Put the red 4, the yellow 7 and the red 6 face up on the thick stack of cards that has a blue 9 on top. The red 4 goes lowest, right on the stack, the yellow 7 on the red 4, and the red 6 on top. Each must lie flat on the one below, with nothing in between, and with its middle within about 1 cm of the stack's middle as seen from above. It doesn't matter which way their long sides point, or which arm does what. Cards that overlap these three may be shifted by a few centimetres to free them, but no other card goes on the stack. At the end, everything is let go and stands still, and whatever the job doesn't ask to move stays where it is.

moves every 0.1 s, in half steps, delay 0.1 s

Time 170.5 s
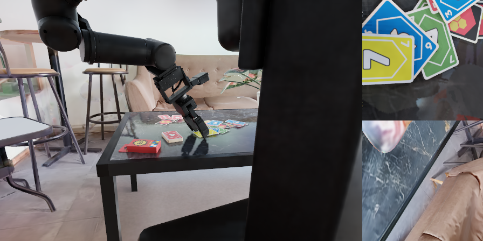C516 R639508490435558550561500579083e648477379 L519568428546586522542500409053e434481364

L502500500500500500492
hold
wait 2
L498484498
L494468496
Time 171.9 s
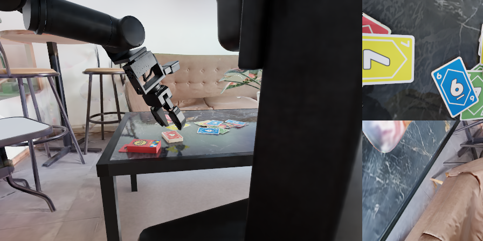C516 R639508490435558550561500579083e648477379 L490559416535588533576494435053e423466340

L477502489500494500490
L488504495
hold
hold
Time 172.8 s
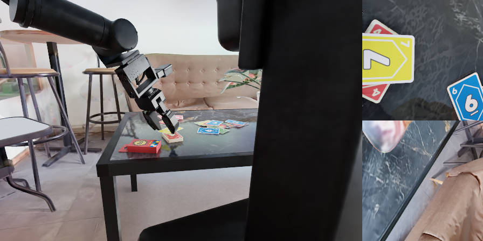C516 R639508490435558550561500579083e648477379 L487561416534588535578495437053e422463338

L504516498
L502510498
L504504498
L504500498498500500514
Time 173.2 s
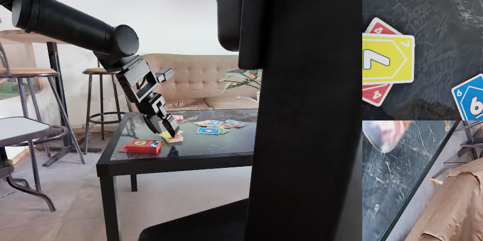C516 R639508490435558550561500579083e648477379 L487564416534588534578495438053e423465338

L502500498498500500513
L500498502500500500510
L500498504
hold
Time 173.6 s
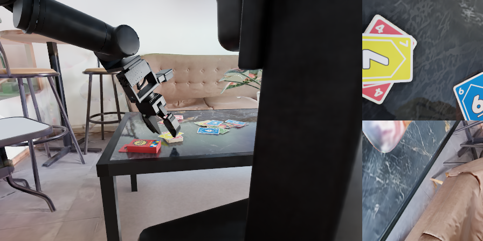C516 R639508490435558550561500579083e648477379 L488564416534588533578494438065e423465339

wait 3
L500484508
L499468514500498500500
L495452554502482500500
L489448587502470502500
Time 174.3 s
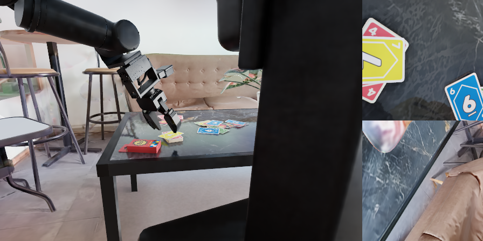C516 R639508490435558550561500579083e648477379 L487559419531589534581494442065e425468341

L492462617504460502500
L489484625504452502500
L492496619502450500500
L492500613502450502500
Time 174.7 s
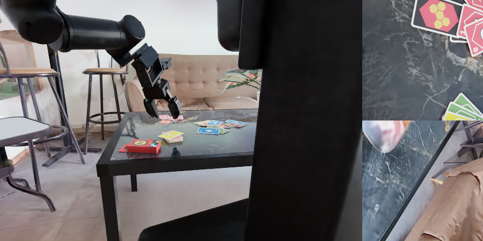C516 R639508490435558550561500579083e648477379 L485555444516588545596497472065e434482352

L494500610502450502500
L498502608502450500500
L496502612502450500500e598550573
L496502614502450500500e597536581
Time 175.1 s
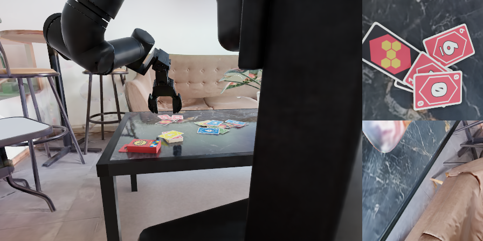C516 R639508490435558550561500579083e648477379 L482555467496588548600500508065e452494366

L494502614504454500500
L492502613502460500500
L495500584500474500500
L497498558502484500500
